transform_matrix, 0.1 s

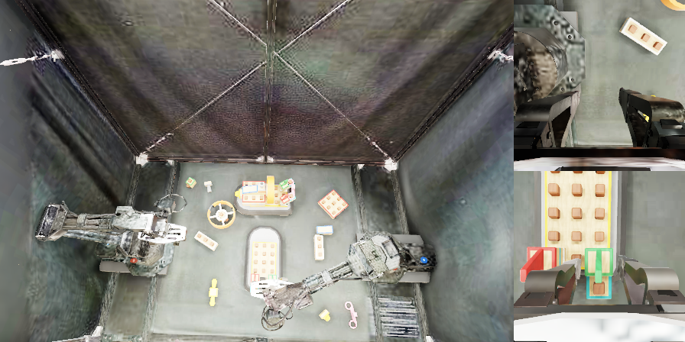R -112 -32 104, 34 0 -94, 0 -100 0, 43. L -2 335 200, 0 0 -100, 0 -100 0, 45. Camera -219 19 1228, 44 2 -90, 3 -100 0
right matrix: 0.941 0.001 0.337 -0.112 0.000 -1.000 0.004 -0.032 0.337 -0.004 -0.941 0.104; gripper: 0.043
left matrix: 1.000 0.000 -0.001 -0.002 0.000 -1.000 -0.001 0.335 -0.001 0.001 -1.000 0.200; gripper: 0.045

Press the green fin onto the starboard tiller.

right matrix: 0.944 -0.005 0.331 -0.111 -0.006 -1.000 0.004 -0.031 0.331 -0.006 -0.944 0.106; gripper: 0.046
left matrix: 1.000 0.000 0.000 -0.002 0.000 -1.000 -0.002 0.335 0.000 0.002 -1.000 0.200; gripper: 0.046
